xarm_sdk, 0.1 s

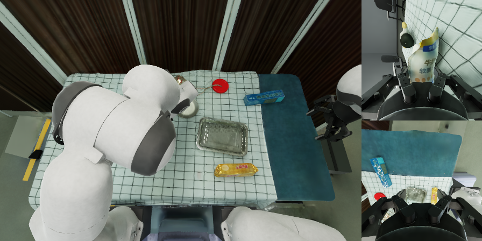R 330 -466 275, -1 17 -99, -100 -2 1, 85. L 380 192 68, -44 74 -51, 29 -42 -86, 66. Camera 80 0 865, 42 0 -91, 0 -100 -1
right.set_servo_cartesian([329.5, -466.3, 274.7, 179.6, 9.8, -88.9])
right.set_gripper_position(845)
left.set_servo_cartesian([379.8, 191.8, 67.7, -120.7, -1.7, 32.0])
left.set_gripper_position(657)

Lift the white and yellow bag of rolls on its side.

right.set_servo_cartesian([329.6, -466.2, 274.9, 179.5, 9.9, -88.9])
right.set_gripper_position(846)
left.set_servo_cartesian([377.9, 177.5, 64.5, -120.2, 0.0, 33.0])
